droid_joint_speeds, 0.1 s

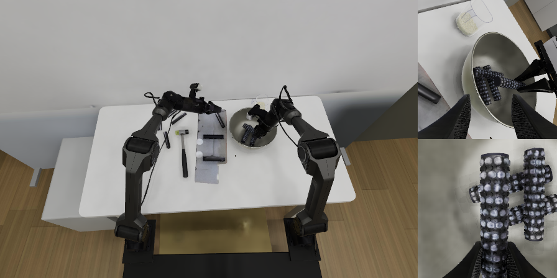R joints 10 117 -85 14 60 -44, 406 -189 90, 6 25 -97, 73 -67 -13, 20. L joints -14 132 -107 -67 59 45, 482 -4 176, 16 -86 -49, -57 -48 67, 39. Camera -131 38 1007, 49 -1 -87, -3 -100 -1

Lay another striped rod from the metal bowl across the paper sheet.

[0.04, -0.04, -0.16, 0.93, -0.14, 0.68, 0.86, 0.12, -0.17, -0.07, -0.43, 0.08, -1.19, 0.60]
